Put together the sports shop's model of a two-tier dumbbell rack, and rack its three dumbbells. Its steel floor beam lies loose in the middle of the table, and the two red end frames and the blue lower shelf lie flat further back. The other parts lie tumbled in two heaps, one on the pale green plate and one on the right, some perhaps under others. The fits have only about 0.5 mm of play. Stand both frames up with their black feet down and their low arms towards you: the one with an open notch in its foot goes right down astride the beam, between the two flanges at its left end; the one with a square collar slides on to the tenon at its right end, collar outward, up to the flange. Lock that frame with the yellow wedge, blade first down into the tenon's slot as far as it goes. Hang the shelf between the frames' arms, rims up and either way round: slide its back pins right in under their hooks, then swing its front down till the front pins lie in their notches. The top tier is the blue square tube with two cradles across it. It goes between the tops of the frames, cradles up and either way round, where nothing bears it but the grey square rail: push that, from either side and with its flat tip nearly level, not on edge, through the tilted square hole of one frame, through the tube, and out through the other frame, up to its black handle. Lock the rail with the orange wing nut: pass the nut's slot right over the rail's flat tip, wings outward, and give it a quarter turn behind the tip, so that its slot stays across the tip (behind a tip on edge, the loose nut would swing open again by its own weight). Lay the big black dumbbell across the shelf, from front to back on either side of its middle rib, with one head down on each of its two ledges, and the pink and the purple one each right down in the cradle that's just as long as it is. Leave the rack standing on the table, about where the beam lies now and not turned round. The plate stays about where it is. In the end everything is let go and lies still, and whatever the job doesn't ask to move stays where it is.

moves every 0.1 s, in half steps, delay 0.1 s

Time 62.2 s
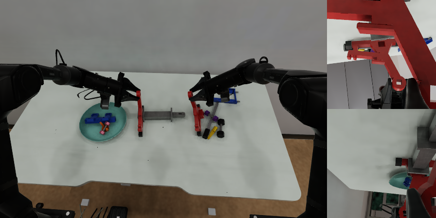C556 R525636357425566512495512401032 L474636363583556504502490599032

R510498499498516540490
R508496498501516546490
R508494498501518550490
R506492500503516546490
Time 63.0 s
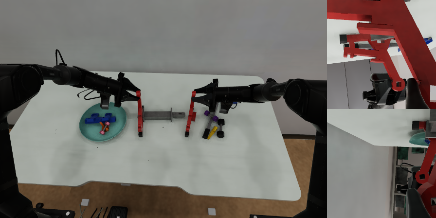C556 R527634357410534526475508403032 L474636363583556504502490599032

R500498504498502506490
R500498502498502506490
R500498502498502506490
R500498502498500506490
R500498502498500506490
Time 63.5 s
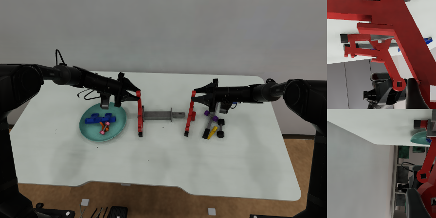C556 R526634357409533526475508404032 L474636363583556504502490599032

hold
hold
hold
hold
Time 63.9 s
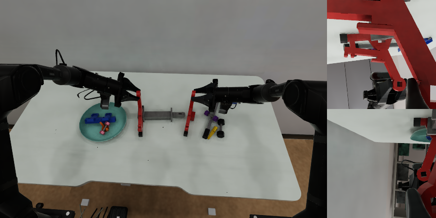C556 R526634357409531526475507403032 L474636363583556504502490599032

hold
hold
R504498496500502504490
R508500492502502506490
R508500492
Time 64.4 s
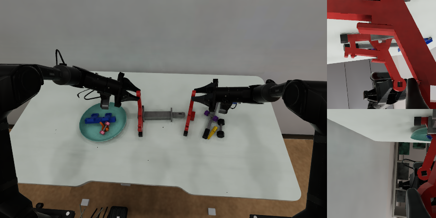C556 R527634357408530527474507404032 L474636363583556504502490599032

R504502492
R502502494
R500502494
R500502494
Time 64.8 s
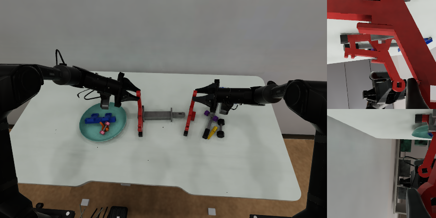C556 R527634357408529527474507404032 L474636363583556504502490599032

R500502494
R500502496
hold
hold
hold
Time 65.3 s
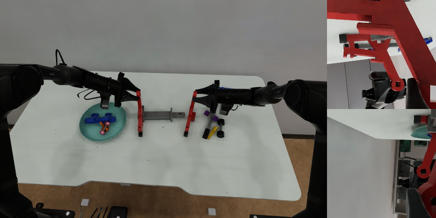C556 R528634356408529527474507404032 L474636363583556504502490599032

R500504500498500500517
R502508502496500496517
R502512502493504482512
R502516504490506464500
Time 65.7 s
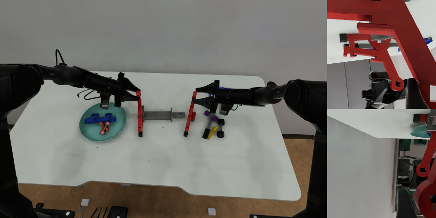C556 R527634356408528527474507404047 L474636363583556504502490599032

R502516502490506455500
R500512500489504453500
R498512498492504456500
R500512500492506456500
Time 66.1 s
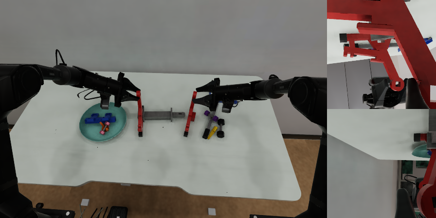C556 R528635357416546527473507404048 L474636363583556504502490599032

R496506498494502460500
R490500499498500464500
R494500500501498476500
R498500506503500484500
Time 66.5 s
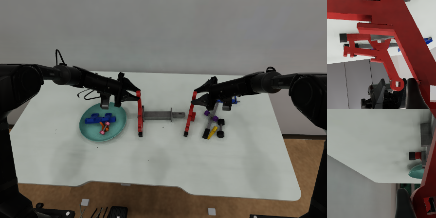C556 R526636355425561524474507404048 L474636363583556504502490599032

R503500510503502490500
R505500510506502492500
R505498512506502492500
R505498512506502492500
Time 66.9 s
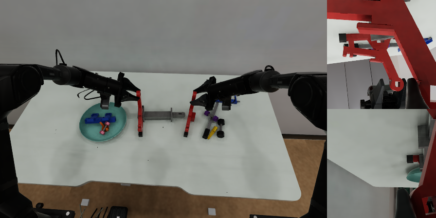C556 R526636355426563524475507403048 L474636363583556504502490599032

R505498510504502494500
R500498506
hold
hold
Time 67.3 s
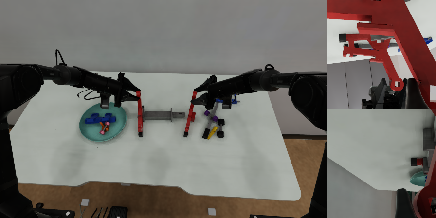C556 R527636356428565525474509404048 L474636363583556504502490599032

hold
hold
hold
R500500500500500500460
R500500500500500500460
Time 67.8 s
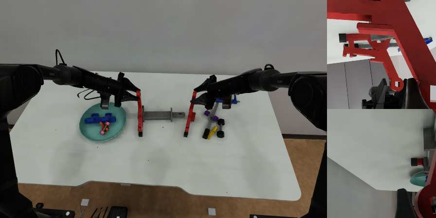C556 R527636356429565526474509404041 L474636363583556504502490599032

R500500500500500500466
R500500500500500500469
R500500500500500500469
R500500500500500500469
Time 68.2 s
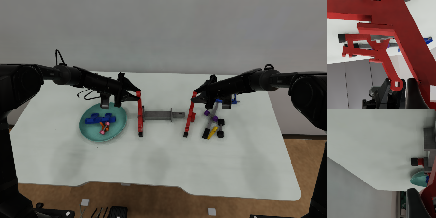C556 R527636356429565526474510404032 L474636363583556504502490599032

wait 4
R490498497498484500490
R482496495498472502490
R480498493496470502490
R481504485492470504490
R483508485492470506490
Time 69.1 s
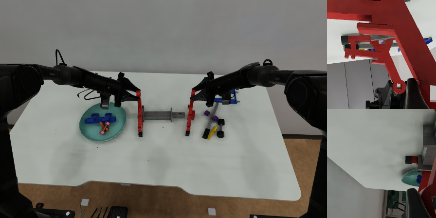C556 R525634357427565518486511402032 L474636363583556504502490599032

R485506491494476506490
R490504499498482504490
R492502504500488502490
R494502506500490502490
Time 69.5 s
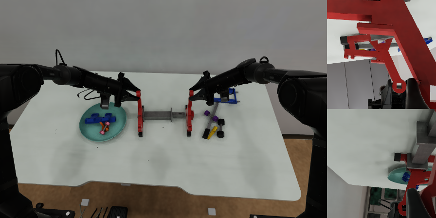C556 R524635357424565509498511401032 L474636363583556504502490599032

R494504502498494502490
R494506496496496504490
R496506492494496504490
R496504492494496504490
